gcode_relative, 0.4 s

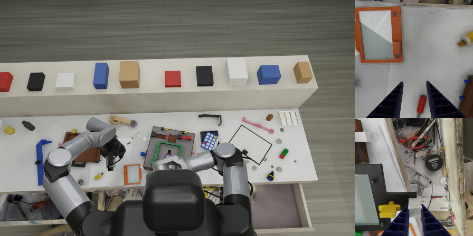R 200 36 86, -1 0 -100, -98 22 1, 18. L 361 275 69, -26 -3 -96, -8 100 -1, 37. Camera -1 -26 1341, 42 -2 -91, -4 -100 1

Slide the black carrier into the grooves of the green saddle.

T1 G91 G1 X9.4 Y-2.2 Z0.4 A0.0 B0.0 C0.0 S15.0
T2 G91 G1 X0.0 Y0.0 Z0.0 A0.0 B0.0 C0.0 S36.5
